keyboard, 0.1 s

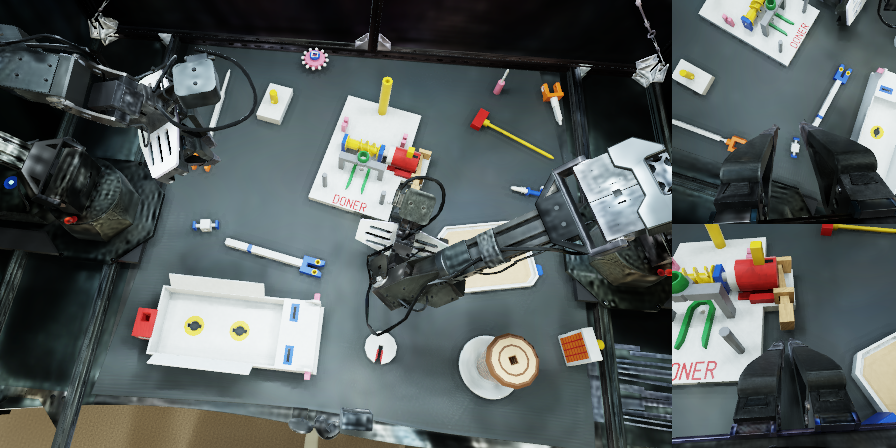R 139 776 342, 25 51 83, 95 3 -31, 3. L -177 592 354, 51 85 14, 26 0 -97, 19. Camera 802, 1 93 38, 100 -1 0

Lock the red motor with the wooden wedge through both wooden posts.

R> x1
